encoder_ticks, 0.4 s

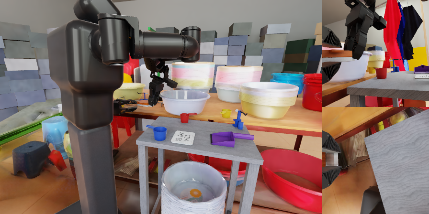R joints -95 -23 93 -110 126 -66 -35, 382 24 98, -5 26 -97, -98 -18 0, 24. L joints -43 72 -114 -130 -50 38 45, 302 100 89, 70 -71 10, 15 1 -99, 25. Camera -275 -706 360, 68 68 -28, 71 -71 0
970,1789,3107,798,3480,1292,1648,24,1555,2870,746,574,1476,2481,2564,25

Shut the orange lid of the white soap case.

970,1789,3107,798,3480,1292,1648,0,1560,2880,741,573,1472,2479,2575,26
